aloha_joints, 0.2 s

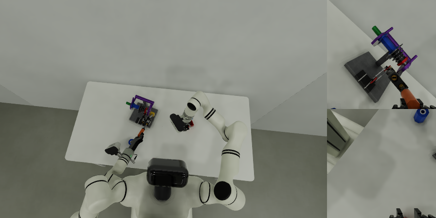R joints 75 88 -119 -67 81 97 -71, 353 -104 192, -8 12 -99, 86 52 0, 25. L joints 37 -104 133 125 -177 20 117, 301 141 171, 82 -33 -47, 10 -73 68, 20. Camera 19 3 1282, 38 0 -92, 3 -100 1
[0.646, -1.815, 2.313, 2.189, -3.097, 0.355, 2.045, 0.33, 1.304, 1.544, -2.083, -1.175, 1.418, 1.685, -1.243, 0.41]

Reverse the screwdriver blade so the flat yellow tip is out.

[0.647, -1.806, 2.323, 2.191, -3.059, 0.351, 2.069, 0.00, 1.304, 1.544, -2.083, -1.175, 1.418, 1.685, -1.243, 0.43]
